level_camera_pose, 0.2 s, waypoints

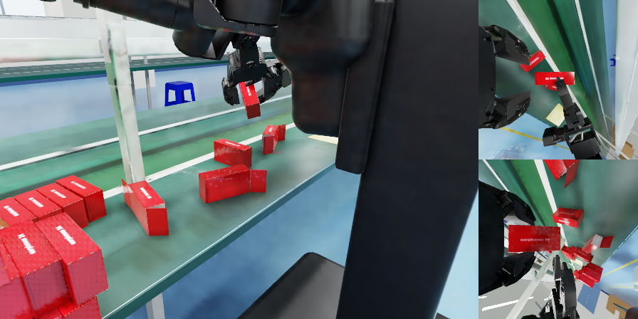R 26 165 936, -83 44 -35, -13 -76 -64, 64. L 36 166 839, 12 73 67, 97 -23 8, 68. Camera 375, 0 38 93, 100 -1 0
R506541484417544465487424436064 L509541460512573567597477508068

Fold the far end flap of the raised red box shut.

R507542483417544465487424436024 L509540461512574566597477508068
